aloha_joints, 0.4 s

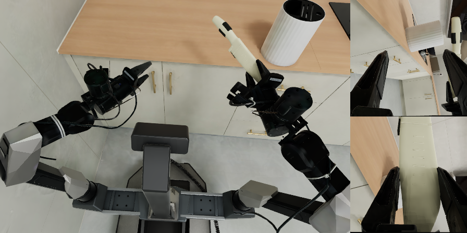R joints 35 65 -74 8 -27 -75, 257 -248 383, 99 16 2, 3 -31 95, 43. L joints -43 85 -68 -13 5 -75, 298 67 315, 78 -62 -6, -12 -25 96, 64. Camera -172 -39 797, 53 1 -85, 5 -100 2
[-0.748, 1.477, -1.184, -0.228, 0.092, -1.312, 0.60, 0.608, 1.127, -1.291, 0.135, -0.472, -1.302, 0.41]

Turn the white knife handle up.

[-0.915, 1.555, -1.393, -0.137, 0.313, -1.482, 0.60, 0.830, 1.206, -1.335, 0.111, -0.533, -1.452, 0.00]
